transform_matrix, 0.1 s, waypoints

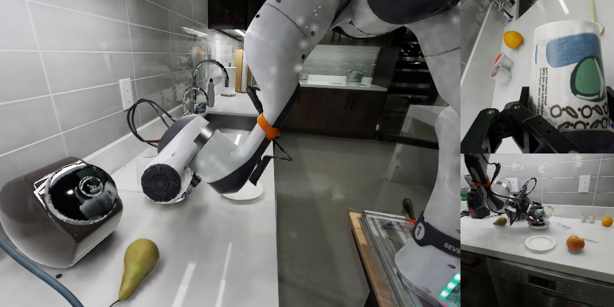R 668 -107 96, 32 -88 -35, -76 -1 -65, 77. Camera 368 491 422, 22 -89 -40, -97 -26 4
matrix: -0.570 -0.759 0.315 0.668 -0.469 -0.015 -0.883 -0.107 0.675 -0.651 -0.347 0.096; gripper: 0.077

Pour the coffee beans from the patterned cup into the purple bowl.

matrix: -0.568 -0.758 0.320 0.670 -0.472 -0.018 -0.881 -0.106 0.674 -0.652 -0.348 0.096; gripper: 0.076
